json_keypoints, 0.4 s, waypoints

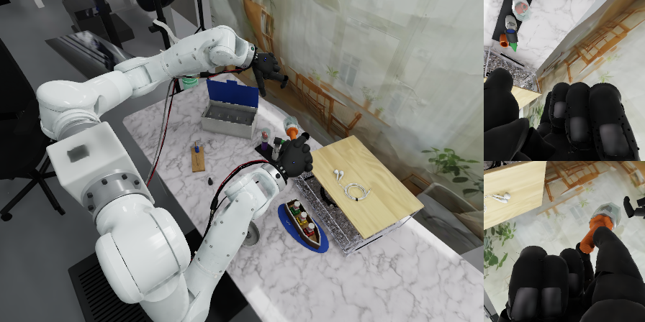R 475 -124 385, 61 78 -15, -79 58 -19, 15, tips 6 -129 191, 20 -143 182, 11 -119 114, 15 -111 103, 21 -115 96. L 614 135 355, 6 -11 -99, 97 -24 8, 59, tips -48 119 204, -38 186 204, -11 118 119, -7 114 105, 2 117 92. Camera 42 -428 964, 37 47 -80, 79 -61 0
{"right": {"points": [402.0, -217.1, 403.4, 488.7, -133.6, 388.6, 461.1, -113.5, 381.8], "thumb": [6.3, -128.5, 190.6], "index": [19.8, -143.4, 182.4], "middle": [10.6, -119.1, 113.6], "ring": [14.9, -110.9, 103.0], "little": [20.8, -114.6, 96.1]}, "left": {"points": [606.8, 147.3, 474.2, 652.0, 124.9, 358.3, 575.4, 144.2, 351.8], "thumb": [-47.7, 119.4, 204.2], "index": [-37.8, 186.1, 203.8], "middle": [-11.2, 118.0, 118.9], "ring": [-7.2, 114.4, 105.2], "little": [2.0, 117.2, 92.1]}}

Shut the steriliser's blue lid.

{"right": {"points": [407.4, -224.6, 391.5, 482.1, -130.3, 387.7, 465.5, -119.4, 385.4], "thumb": [6.1, -128.3, 190.7], "index": [19.8, -143.6, 182.5], "ring": [14.7, -111.0, 102.8], "little": [20.7, -114.7, 96.1]}, "left": {"points": [620.3, 197.0, 472.3, 666.9, 178.2, 355.9, 585.6, 185.8, 350.8], "thumb": [-47.4, 119.6, 204.2], "index": [-37.5, 185.8, 203.8], "little": [1.9, 117.3, 92.0]}}
